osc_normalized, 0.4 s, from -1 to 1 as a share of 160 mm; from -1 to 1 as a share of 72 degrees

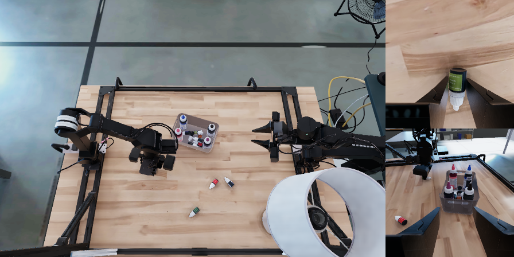R 45 -210 189, 17 93 -34, 98 -18 0, 37. L -26 198 17, -17 4 -98, 23 97 0, 19. Camera -293 31 1006, 41 0 -91, 0 -100 0

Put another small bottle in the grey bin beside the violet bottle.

[0.000, 0.000, 0.000, 0.000, 0.000, 0.000, 0.06, 0.024, -0.069, 0.137, -0.008, 0.002, 0.025, 0.84]
